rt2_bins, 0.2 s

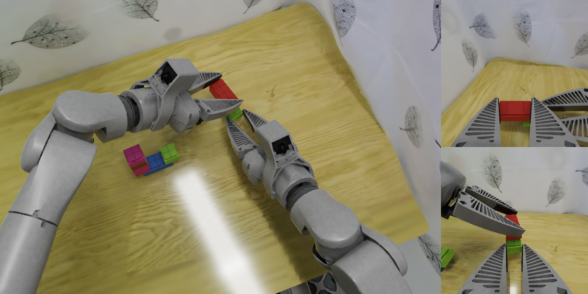R 562 -65 56, 86 13 -49, 15 -99 0, 29. L 616 -55 91, 25 -77 -58, -95 -31 0, 63. Camera 234 78 831, 34 -11 -93, -30 -95 0

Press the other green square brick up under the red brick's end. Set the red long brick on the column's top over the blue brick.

0 128 127 128 128 128 128 255 128 128 128 128 128 128 208
